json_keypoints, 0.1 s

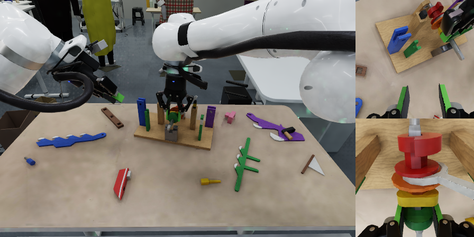R 525 0 107, -21 5 -98, -26 -97 0, 40. L 495 193 203, 20 -63 -75, -54 -71 45, 44. Camera -75 5 557, 79 -3 -61, -2 -100 2
{"right": {"points": [550.2, -6.2, 223.7, 532.5, 29.2, 106.5, 517.0, -29.0, 106.7]}, "left": {"points": [471.3, 268.6, 293.5, 477.4, 170.6, 217.4, 512.2, 216.0, 188.7]}}

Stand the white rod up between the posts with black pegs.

{"right": {"points": [550.7, -5.2, 215.7, 528.1, 11.0, 98.5, 523.0, -8.6, 98.6]}, "left": {"points": [471.2, 268.5, 293.4, 477.3, 170.7, 217.2, 511.9, 215.7, 188.7]}}
